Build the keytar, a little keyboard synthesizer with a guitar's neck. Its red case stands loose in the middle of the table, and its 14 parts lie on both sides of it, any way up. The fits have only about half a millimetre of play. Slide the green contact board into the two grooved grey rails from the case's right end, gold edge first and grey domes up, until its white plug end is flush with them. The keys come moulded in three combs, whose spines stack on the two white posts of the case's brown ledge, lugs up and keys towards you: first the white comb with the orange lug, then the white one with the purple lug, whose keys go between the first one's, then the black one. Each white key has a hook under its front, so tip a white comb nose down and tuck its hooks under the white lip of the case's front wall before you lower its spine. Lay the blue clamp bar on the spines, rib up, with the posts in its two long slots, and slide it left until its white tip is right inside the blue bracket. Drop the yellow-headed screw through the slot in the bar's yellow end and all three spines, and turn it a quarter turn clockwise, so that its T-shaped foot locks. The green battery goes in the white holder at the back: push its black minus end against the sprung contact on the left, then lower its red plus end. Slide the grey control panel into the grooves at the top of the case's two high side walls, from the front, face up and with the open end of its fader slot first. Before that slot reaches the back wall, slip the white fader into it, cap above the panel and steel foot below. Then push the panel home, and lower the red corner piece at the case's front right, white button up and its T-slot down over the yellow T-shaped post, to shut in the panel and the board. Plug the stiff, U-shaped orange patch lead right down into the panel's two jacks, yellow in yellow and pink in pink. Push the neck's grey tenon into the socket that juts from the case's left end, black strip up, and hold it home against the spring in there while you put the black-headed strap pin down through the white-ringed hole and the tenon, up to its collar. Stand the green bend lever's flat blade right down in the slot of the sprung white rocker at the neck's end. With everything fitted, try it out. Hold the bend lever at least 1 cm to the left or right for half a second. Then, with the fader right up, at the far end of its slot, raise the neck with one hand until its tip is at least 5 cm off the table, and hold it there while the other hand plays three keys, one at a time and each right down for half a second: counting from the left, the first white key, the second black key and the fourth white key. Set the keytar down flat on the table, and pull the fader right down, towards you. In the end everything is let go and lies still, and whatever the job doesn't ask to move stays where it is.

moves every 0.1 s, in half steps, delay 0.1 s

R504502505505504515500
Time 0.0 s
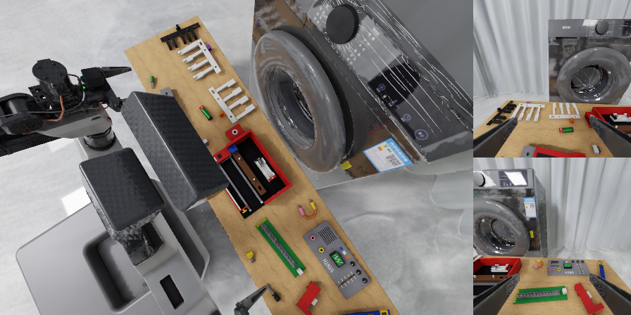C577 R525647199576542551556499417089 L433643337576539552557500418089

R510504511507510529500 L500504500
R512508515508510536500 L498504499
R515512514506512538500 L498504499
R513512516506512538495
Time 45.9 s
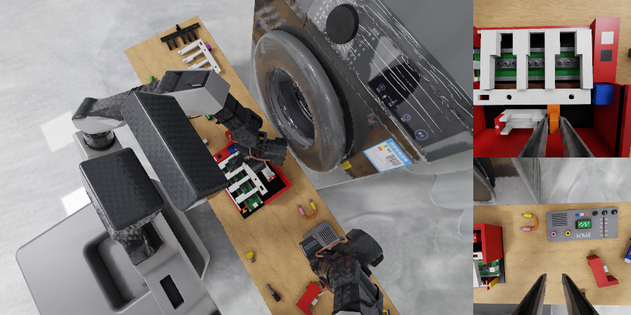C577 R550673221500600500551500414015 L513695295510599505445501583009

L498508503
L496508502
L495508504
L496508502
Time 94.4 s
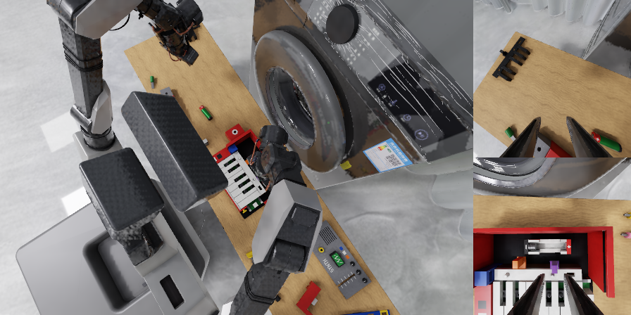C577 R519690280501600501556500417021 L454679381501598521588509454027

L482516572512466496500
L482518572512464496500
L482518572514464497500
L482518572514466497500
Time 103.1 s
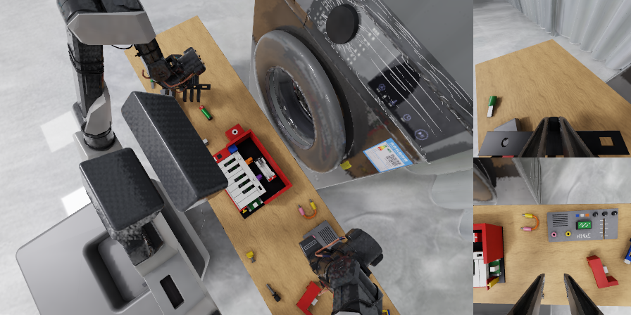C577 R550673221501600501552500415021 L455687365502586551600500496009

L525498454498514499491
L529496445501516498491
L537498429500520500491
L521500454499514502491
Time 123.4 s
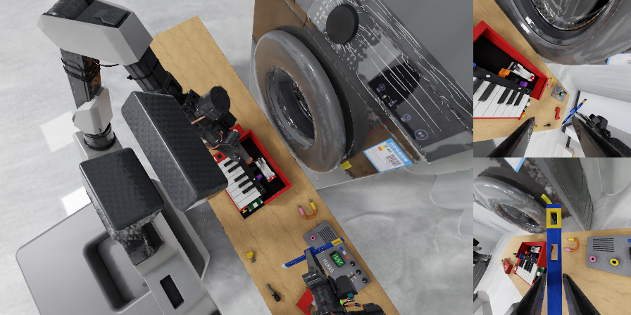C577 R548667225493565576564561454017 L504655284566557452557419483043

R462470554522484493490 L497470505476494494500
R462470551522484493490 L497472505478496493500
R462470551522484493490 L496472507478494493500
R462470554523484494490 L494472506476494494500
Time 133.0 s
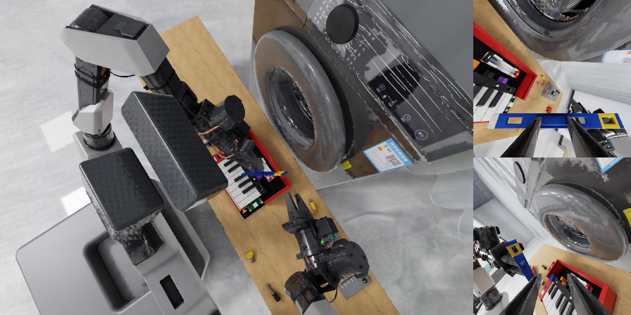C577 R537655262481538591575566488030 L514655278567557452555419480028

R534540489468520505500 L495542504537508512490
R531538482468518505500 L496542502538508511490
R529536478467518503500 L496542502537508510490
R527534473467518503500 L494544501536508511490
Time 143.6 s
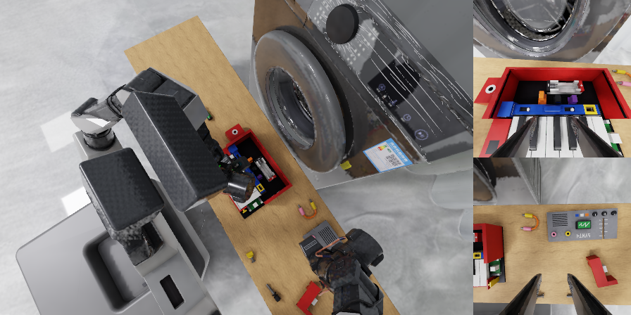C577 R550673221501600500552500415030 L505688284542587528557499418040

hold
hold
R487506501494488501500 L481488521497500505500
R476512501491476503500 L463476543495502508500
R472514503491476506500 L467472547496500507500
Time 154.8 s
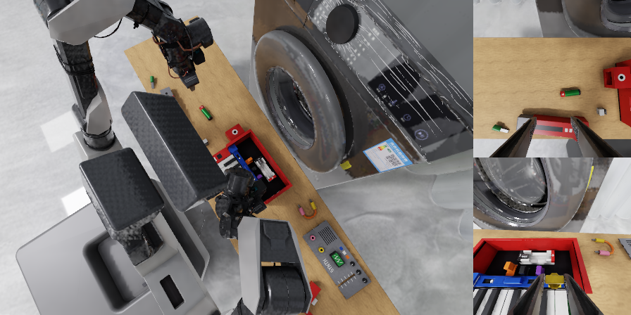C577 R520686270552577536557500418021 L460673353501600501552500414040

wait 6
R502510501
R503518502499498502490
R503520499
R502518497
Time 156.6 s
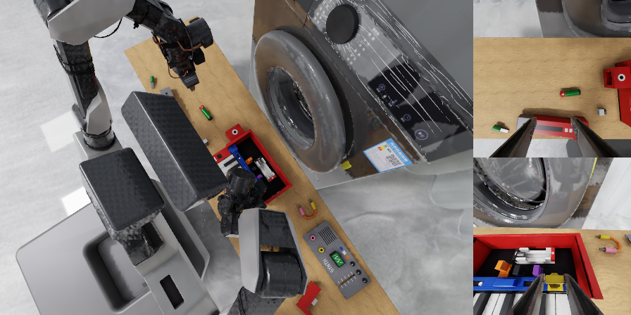C577 R521692271552577536557500418021 L460673353501600501552500414040

hold
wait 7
R500502500
R500504500
R501504498
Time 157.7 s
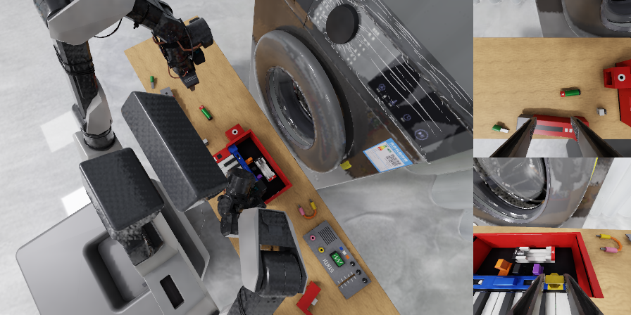C577 R520693271552577537557500418021 L460673353501600501552500414040

R501506498
R502504501
R500506500
R500508500
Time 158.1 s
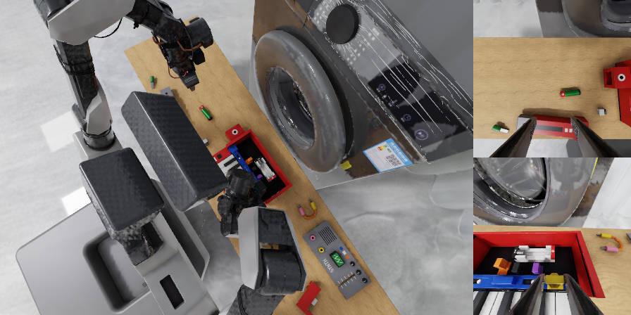C577 R520694271552577536557500418021 L460673353501600501552500414040

R502510501
R501508498
R501508496
R501508496
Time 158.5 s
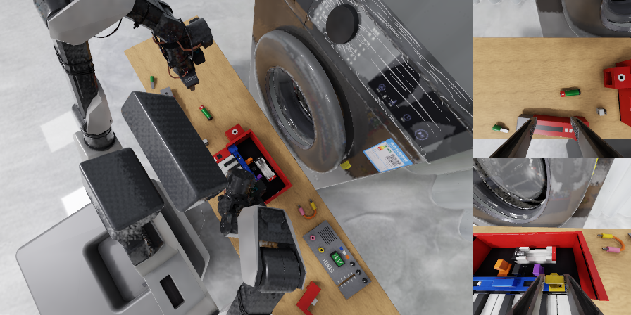C577 R521694272552577537557501418021 L460673353501600501552500414040

R501508496
R501508496
R501508496
R501508496
R499508497
R501508496
R501508496
R501508496
R501508496
R499506497
R501506496
R501506496
R499506494
R500504493
R500504493
R498504492
R499504490
R499504490
R499504490
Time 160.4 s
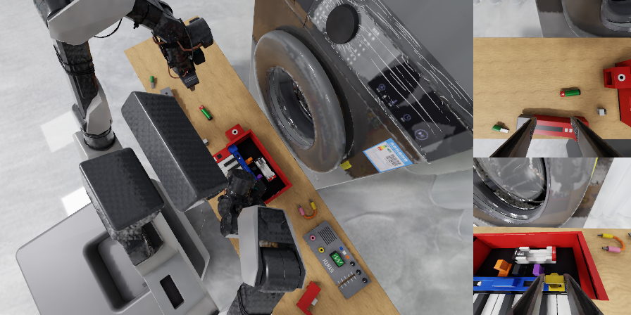C577 R521694272552576538557502418021 L460673353501600501552500414040

R499504487
R499506490
R499506494
hold
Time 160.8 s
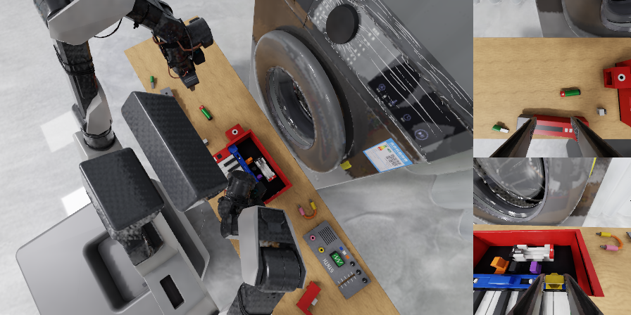C577 R521695270552577537557501418021 L460673353501600501552500414040

hold
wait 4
R499502502500500500507
R501506503
R501510503
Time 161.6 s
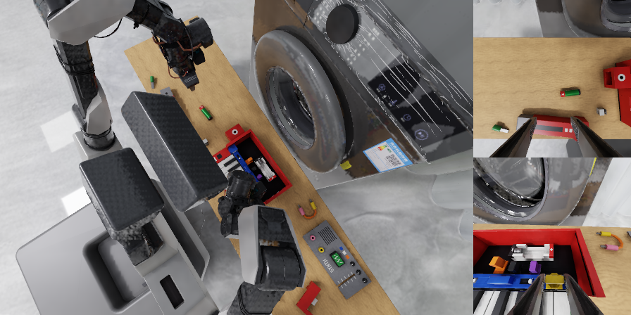C577 R521695270552577536557500418021 L460673353501600501552500414040

R499512502
R499512502500498500500
R501512503
R500510500
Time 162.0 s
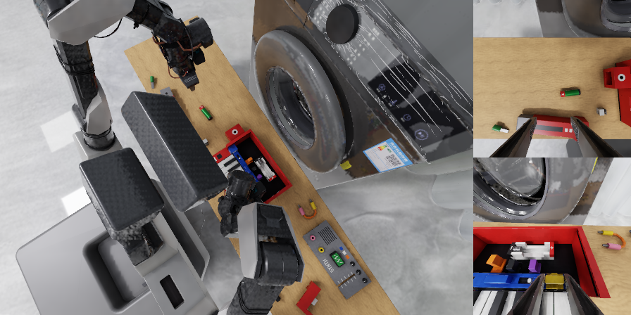C577 R521697270552577536557500418021 L460673353501600501552500414040

R500510500
R500506500
R500504500
hold
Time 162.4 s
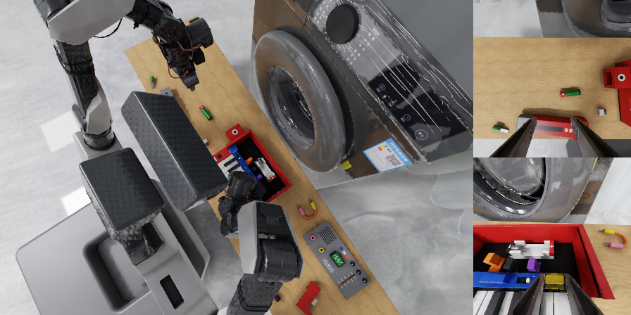C577 R521698270552577536557500418021 L460673353501600501552500414040

hold
R499502502499500502514
R499502502499500502513
R499502502500500500508
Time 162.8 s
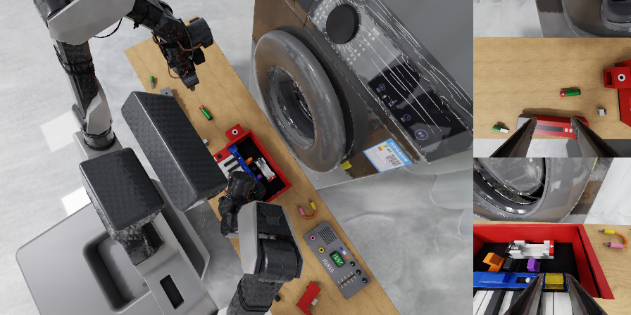C577 R521698271552577536558500418032 L460673353501600501552500414040

hold
hold
hold
R498496496
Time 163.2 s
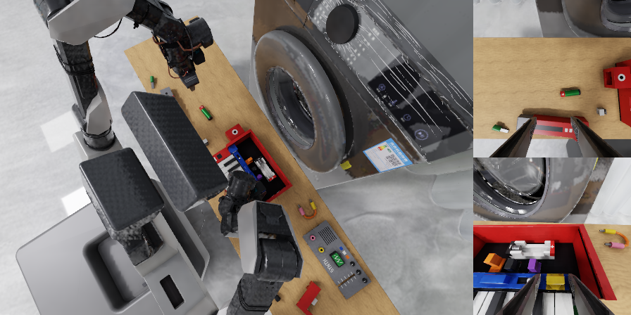C577 R521698271552577537557500418032 L460673353501600501552500414040

R496492495
R491484492
R488478490
R484468492
R482462491
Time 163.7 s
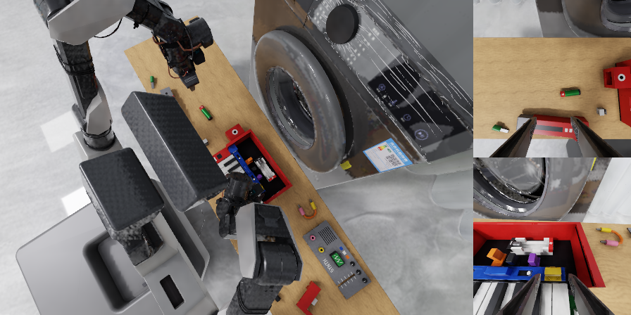C577 R519697268552578535558499418032 L460673353501600501552500414040

R489470498
R498480506
R503488507
R502490504
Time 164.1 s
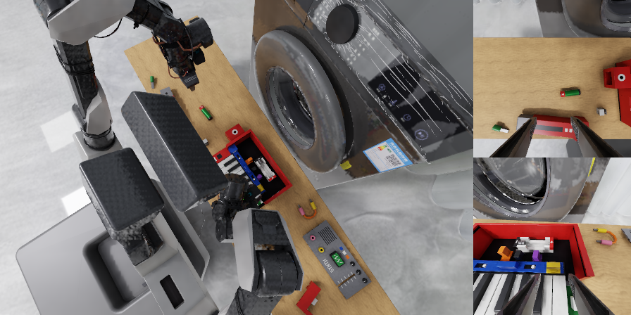C577 R516694267551578535558499419032 L460673353501600501552500414040

R501490506
R501490506
R501492506
R502494504
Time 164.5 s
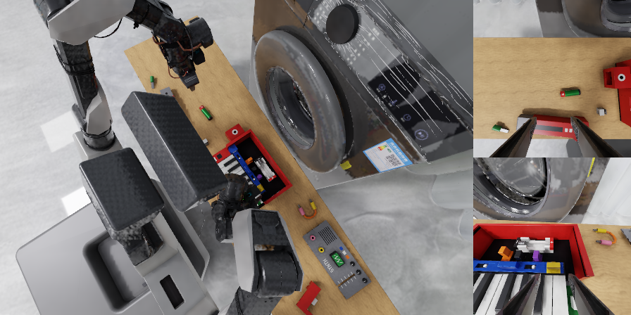C577 R516693267552578536558499418032 L460673353501600501552500414040

hold
hold
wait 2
R498494499495500508500
R495486497489500517500
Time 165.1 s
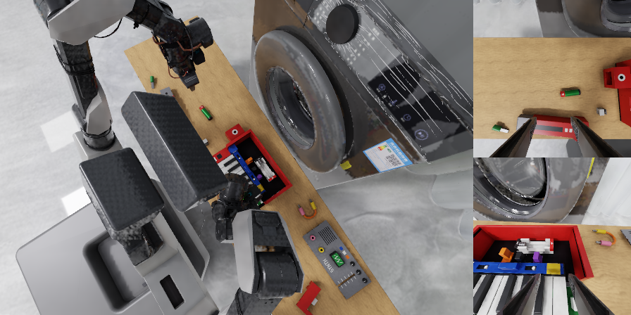C577 R516693267551579535558499418032 L460673353501600501552500414040

R504484505487500523505
R512488510486502525505
R518494512485504523500
R517496511485502523500
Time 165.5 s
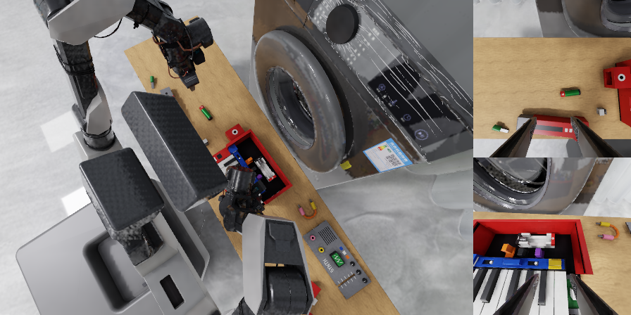C577 R516691268535590525558500419037 L460673353501600501552500414040

R515498510484502525500
R516500508482502524500
R514500507488502514500
R509504501495502504500
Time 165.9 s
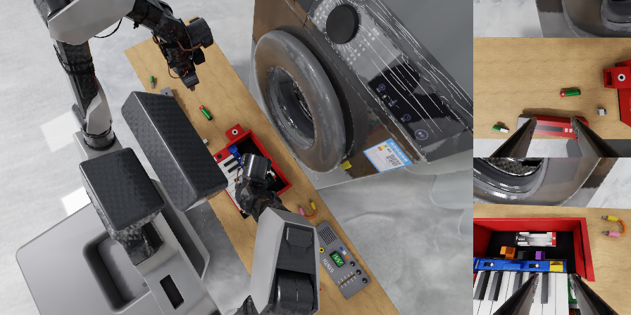C577 R518690270522596517558501419037 L460673353501600501552500414040

R501506496
R501506496
R499504497
R499504497
R499504497
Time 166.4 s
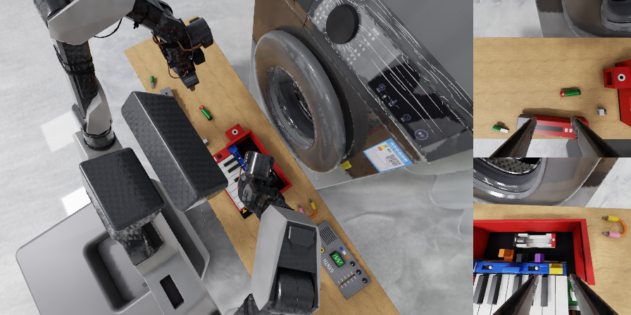C577 R519691270521596516558501418037 L460673353501600501552500414040

hold
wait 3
R501512498
R504520498503500499500
R502524497
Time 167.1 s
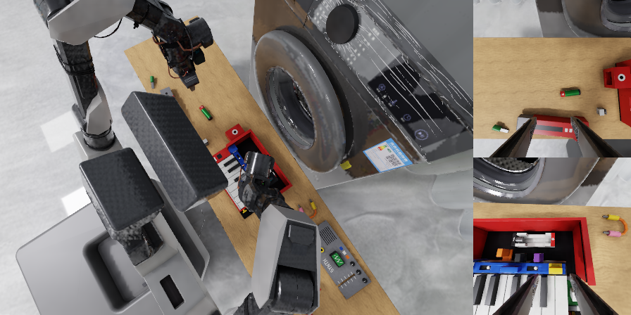C577 R519693270521596516557501418037 L460673353501600501552500414040

R502516497
R502512501
R503512502
R502516504
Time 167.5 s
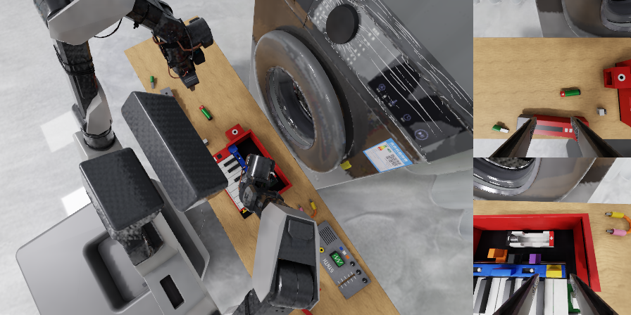C577 R519695269521596516557501418037 L460673353501600501552500414040

R502514501
R502512501
R503510502
R502508501501500498496
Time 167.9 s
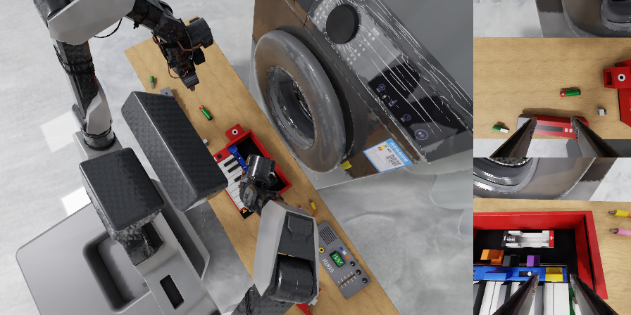C577 R520698270521596516557501418037 L460673353501600501552500414040

hold
hold
hold
hold
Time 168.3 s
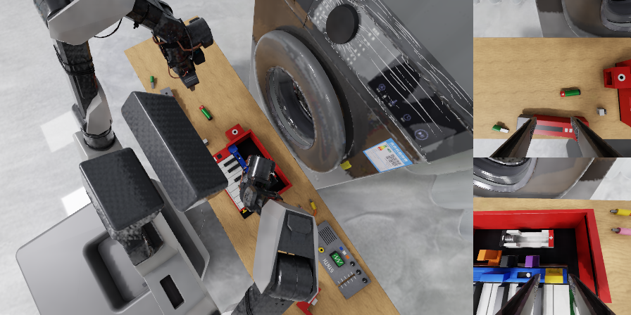C577 R520698270521596516557501418034 L460673353501600501552500414040

hold
R499500502500500500475
R500500500500500500475
R500500500500500500487
R500500500500500500489
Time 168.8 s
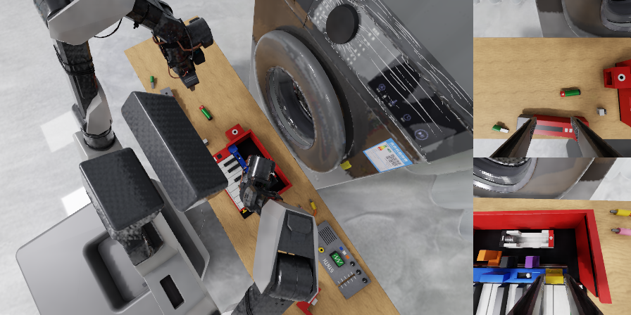C577 R520698270522596516557501418020 L460673353501600501552500414040

R500500500500500500489
R499498502500500500489
R499498502
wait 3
R500500500500516500490
R500500500499530502490
R499500502497534501490
R499498502497536501490
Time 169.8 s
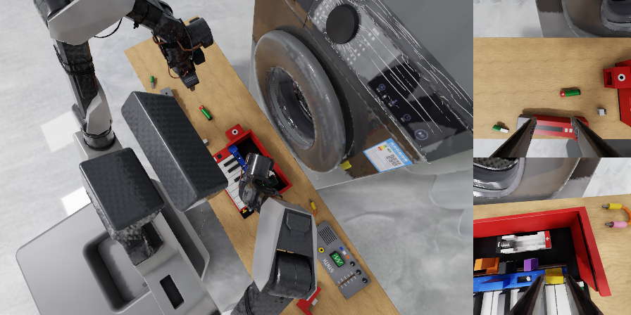C577 R520698270523596512541501409020 L460673353501600501552500414040

R499500502497534501490
R499500502498534499490
R500500500500538500490
R502500501500538500490
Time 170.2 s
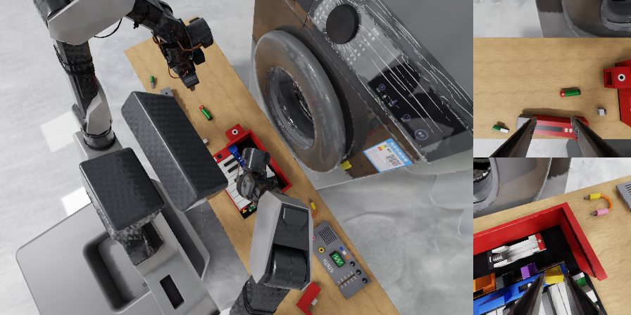C577 R519698270525597506520500402021 L460673353501600501552500414040

R502500501500538500490
R502502501498536499491
R504502498498536499500
R505502496498534499500
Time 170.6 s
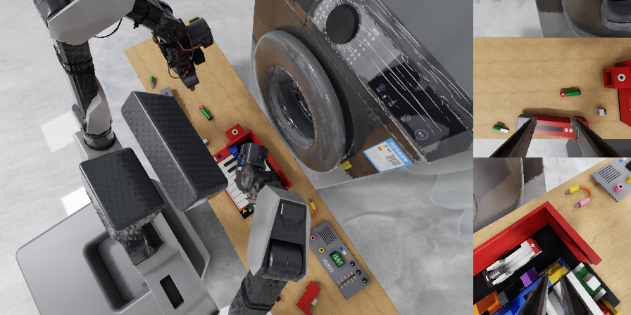C577 R519698271525597500492502400009 L460673353501600501552500414040

R503502495497534501500
R503504495496536499500
R502506494496536499500
R503506492497536501500
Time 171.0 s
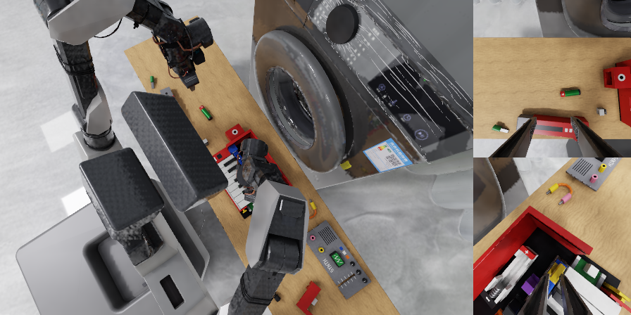C577 R519697271524597492463502407009 L460673353501600501552500414040

R503504492497536501500
R504504493497536501500
R503506492494536501500
R503506492496536502500
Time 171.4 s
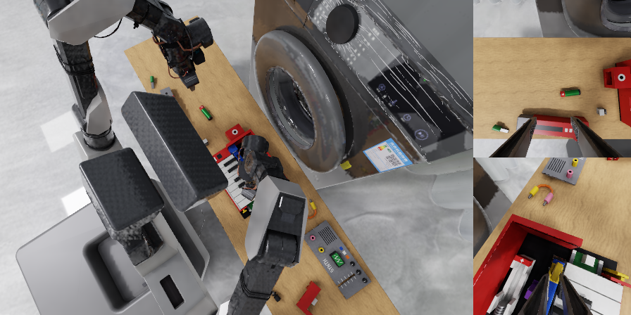C577 R519697271521597487439502420009 L460673353501600501552500414040

R501506491496536502500
R501504491496536502500
R500504493497536501500
R500504493497536501500
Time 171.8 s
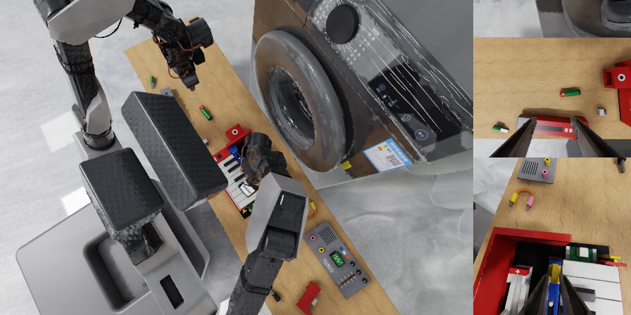C577 R520697271517597482423502437008 L460673353501600501552500414040

R502504494496520502500
R502504494496506502500
R501504496
R501504496
